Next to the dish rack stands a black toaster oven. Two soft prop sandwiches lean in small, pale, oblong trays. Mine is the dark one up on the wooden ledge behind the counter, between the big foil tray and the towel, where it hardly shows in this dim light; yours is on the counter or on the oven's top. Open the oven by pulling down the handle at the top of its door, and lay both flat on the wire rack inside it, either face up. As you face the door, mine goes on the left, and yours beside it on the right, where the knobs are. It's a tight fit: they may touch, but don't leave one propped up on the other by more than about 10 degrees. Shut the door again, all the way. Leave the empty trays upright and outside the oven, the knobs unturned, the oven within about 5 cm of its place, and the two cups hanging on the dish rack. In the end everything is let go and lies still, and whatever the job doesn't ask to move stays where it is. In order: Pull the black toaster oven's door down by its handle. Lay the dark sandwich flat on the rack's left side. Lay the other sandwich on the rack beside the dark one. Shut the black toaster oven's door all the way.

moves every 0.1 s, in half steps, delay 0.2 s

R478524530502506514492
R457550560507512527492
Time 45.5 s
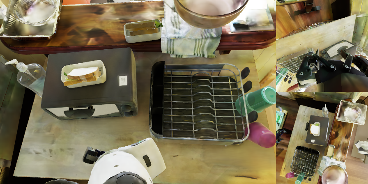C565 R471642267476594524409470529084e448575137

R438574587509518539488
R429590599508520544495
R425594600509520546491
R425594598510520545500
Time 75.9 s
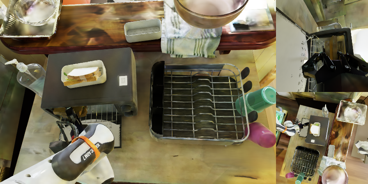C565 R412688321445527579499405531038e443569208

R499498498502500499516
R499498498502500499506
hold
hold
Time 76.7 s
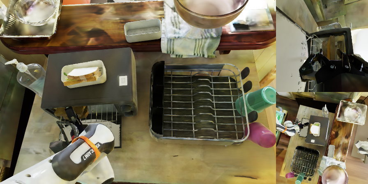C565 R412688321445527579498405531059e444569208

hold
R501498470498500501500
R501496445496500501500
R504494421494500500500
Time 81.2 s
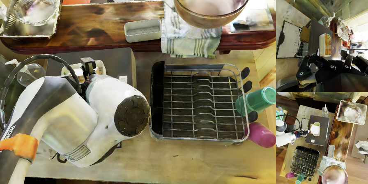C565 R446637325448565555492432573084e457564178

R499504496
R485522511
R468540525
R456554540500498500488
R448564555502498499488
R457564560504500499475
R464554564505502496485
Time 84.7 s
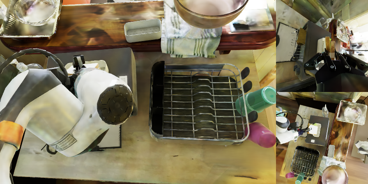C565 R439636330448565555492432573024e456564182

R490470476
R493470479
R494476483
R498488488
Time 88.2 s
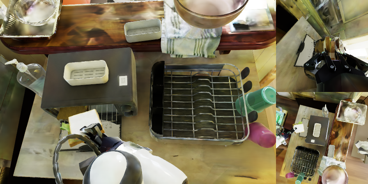C565 R445653286423543547488418557024e468570153

R512614486529518499490
R513600506532524494490
R511574520530524490490
R508556525528522489490
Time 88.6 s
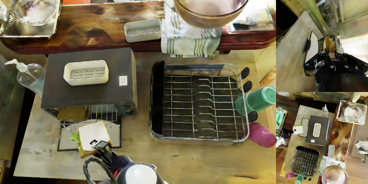C565 R448670281425535556493412547024e470569158

R507544523525520488490
R507538523523520488490
R502528512514514491490
R497520503509508495490
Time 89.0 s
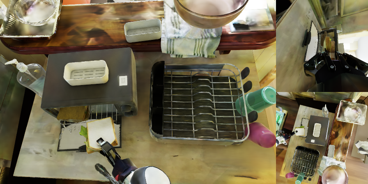C565 R451677286434530569494406534024e472568166

R491510497
R491506497
R490504495
R488504495
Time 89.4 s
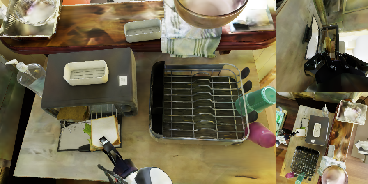C565 R452680287438529573491405531024e472567170

R487504494
R490502495
R494500496
hold
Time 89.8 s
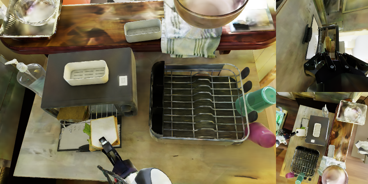C565 R451681287438528574492405530024e472567170

hold
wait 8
R488502523500516500490
R478506543500532500490
R468516563497534499490
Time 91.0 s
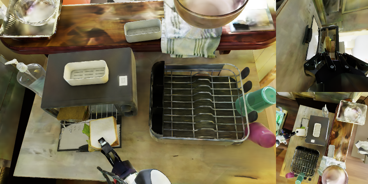C565 R451680287439527574493405529024e472567171

R462528571494528496490
R472536583492516494490
R487542595491508492490
R496538577493502492490
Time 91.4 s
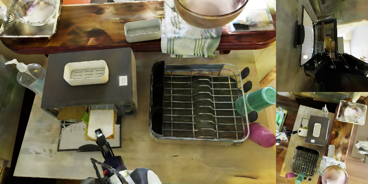C565 R447679295452524585501404528024e470566175

R498538578494500494490
R496540577492498496490
R495534563493498498490
R495532563493498498490
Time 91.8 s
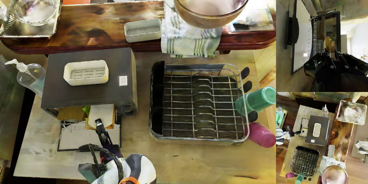C565 R446682306456525586500404528024e463565188

R496532558493498498490
R495528556494500500490
R495526544492500501490
R496524539492500501490
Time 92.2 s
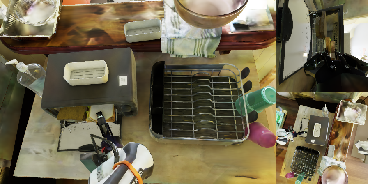C565 R446684313456525586499404528024e456566198

R497522537494500500490
R497520535
R496520533
R496520533494500502490
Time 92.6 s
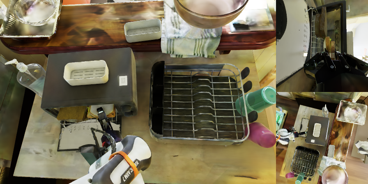C565 R445685317456526586498404528024e452567202

R496520533494500502490
R495520531494500502490
R495520525494500500490
R496518520494500500490
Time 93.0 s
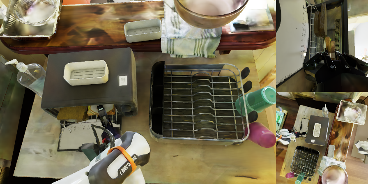C565 R445685320456526586498404528024e450568205

R496516514
R497516511
R497514509494500502490
R497514509494500502490
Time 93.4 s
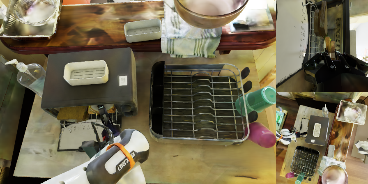C565 R445686322456527586498404529024e448569207

R496514508
R497512505
R497508503
R498504501
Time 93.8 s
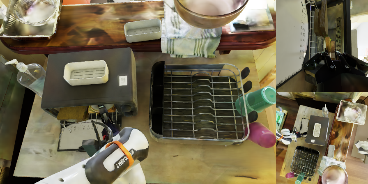C565 R445687323456527585499405530024e447569208

hold
hold
hold
hold
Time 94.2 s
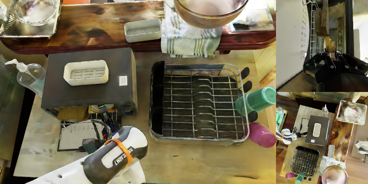C565 R445688323456528585498405531024e446570210

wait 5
R499498498500500500528
R499498498500500500528
R499498498500500500528
R499498498500500500520
R499498498500500500512
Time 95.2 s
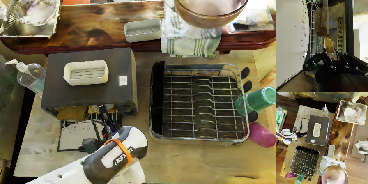C565 R445688323456528585498405531036e446570209

hold
hold
hold
hold
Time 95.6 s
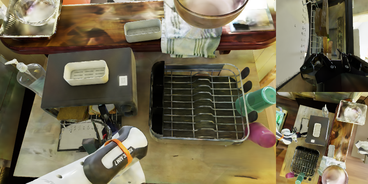C565 R445688323456528585499405531052e447570209

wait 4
R503498476498498501500
R505496452496498499500
R509494430494498500500
R511488417
R515484398494494500500
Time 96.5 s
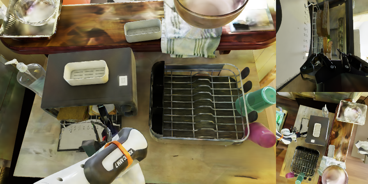C565 R445689320456531584499406533052e448569207

R521484384491490499500
R529488371493482492482
R536492364496476487482
R536496379503474482466
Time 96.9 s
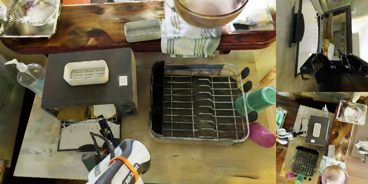C565 R446691306454537580496409540051e457566196

R531500395506476481476
R527504414508476480468
R524510425508476479478
R517506450507484483486
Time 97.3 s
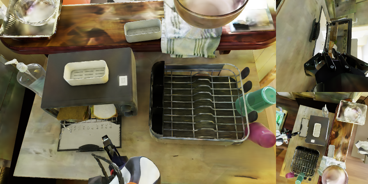C565 R451692289448543574483410541018e467565180

R512502473505490490500
R508500487504494494500
R506502492
R508502493
